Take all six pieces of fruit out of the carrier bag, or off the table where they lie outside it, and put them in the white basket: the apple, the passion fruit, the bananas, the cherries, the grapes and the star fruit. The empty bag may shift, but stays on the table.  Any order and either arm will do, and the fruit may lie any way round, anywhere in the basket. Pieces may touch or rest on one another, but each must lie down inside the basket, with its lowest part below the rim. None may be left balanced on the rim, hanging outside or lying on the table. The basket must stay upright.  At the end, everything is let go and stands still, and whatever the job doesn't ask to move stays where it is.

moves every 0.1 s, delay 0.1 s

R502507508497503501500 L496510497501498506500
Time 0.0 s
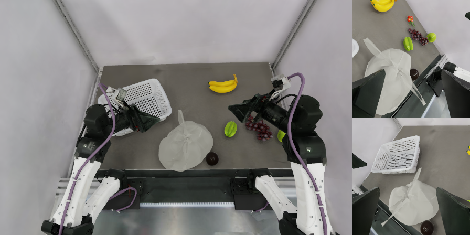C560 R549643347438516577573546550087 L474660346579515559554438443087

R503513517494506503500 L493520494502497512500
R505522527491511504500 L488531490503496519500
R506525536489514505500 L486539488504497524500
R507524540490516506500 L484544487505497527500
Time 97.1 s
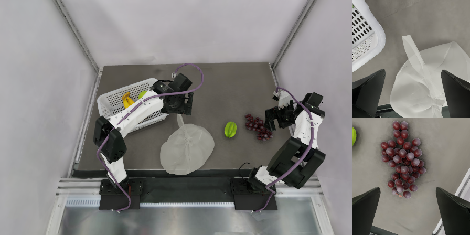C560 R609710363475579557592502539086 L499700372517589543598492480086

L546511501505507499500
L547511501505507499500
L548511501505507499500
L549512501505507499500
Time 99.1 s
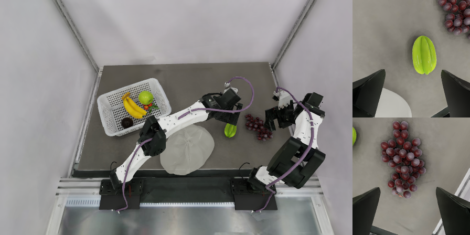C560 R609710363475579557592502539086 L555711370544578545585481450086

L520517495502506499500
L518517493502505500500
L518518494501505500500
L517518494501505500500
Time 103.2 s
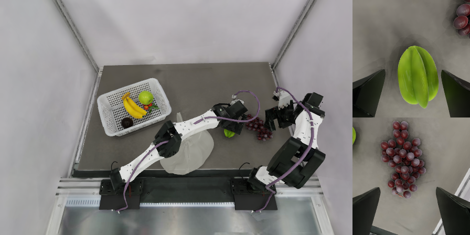C560 R609710363475579557592502539086 L565735369539583540584485448086

L508503499502499498500
L508503499502499498500
L508502499502499498500
L507503499
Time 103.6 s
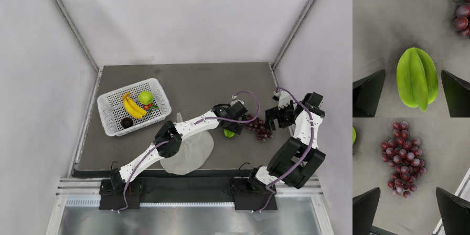C560 R609710363475579557592502539086 L565735369540582541584485448086

L506503498
L505504498501499499460
L505503498501499499460
L505503498501499499460
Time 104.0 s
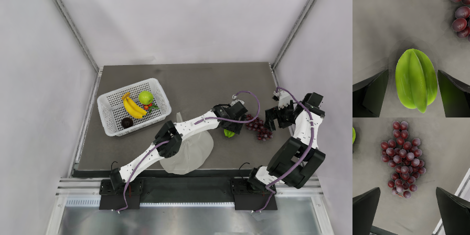C560 R609710363475579557592502539086 L566735369541581541584485448065

L503504499501499500460
L501503500500499500460
L500503500500499500460
L499502500500500500460
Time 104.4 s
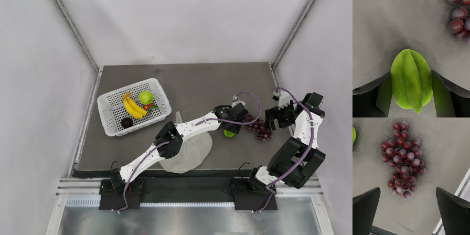C560 R609710363475579557592502539086 L567735369541581543584485448054

L499502500
L498502500
L497502499
L497502499
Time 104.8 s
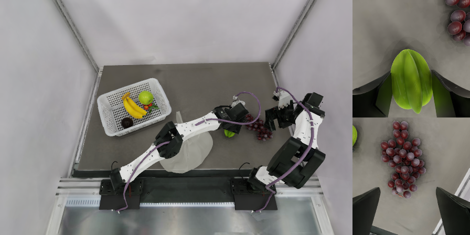C560 R609710363475579557592502539086 L568735369542580543584484449054

L497502499
L496502498
L496501498
L496501498
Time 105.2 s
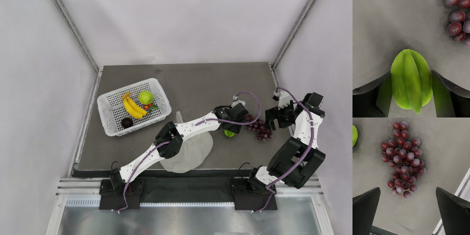C560 R609710363475579557592502539086 L568735369542580543584484449054

L496501498
L496502498
L492495494499499503490
L488487491499497503490
L481475493499490504490
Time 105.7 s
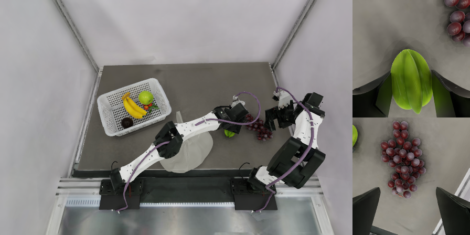C560 R609710363475579557592502539086 L568735369542580544584484449054

L476464497500483504490
L473453507501481502490
L473441518503481499490
L475433527505484495490
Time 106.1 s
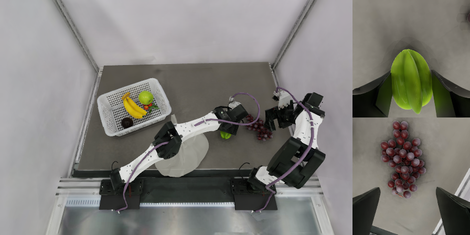C560 R609710363475579557592502539086 L560735366529585544591491458054

L487434526507488491490
L487431531508489489490
L486431534509490488490
L482432535509491489490
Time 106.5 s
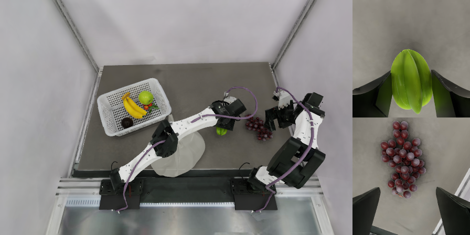C560 R609710363475579557592502539086 L553728370522585547594494467054

L479433537509492489490
L476436537509492490490
L473440535508494491490
L472443533508495492490
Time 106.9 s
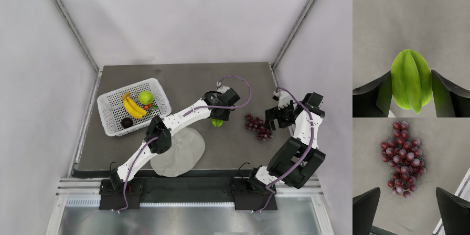C560 R609710363475579557592502539086 L546718378522583551596491473054

L470445531508496492490
L470445530508497492490
L469446527508497492490
L471446526508497491490
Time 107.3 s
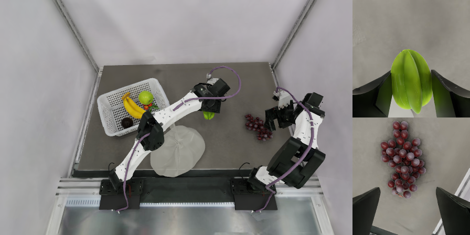C560 R609710363475579557592502539086 L534711385518583553597493478054

L469450522507498491490
L469452520507498490490
L468454518507498491490
L468455517508497491490
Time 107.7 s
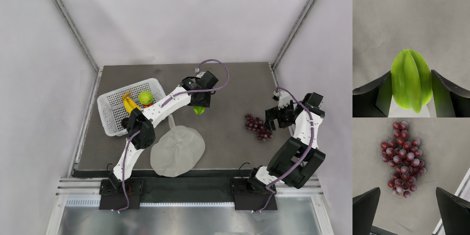C560 R609710363475579557592502539086 L521706389515583553598494483054

L468457516508497491490
L467460514507497492490
L466462513507497492490
L466464513507497492490
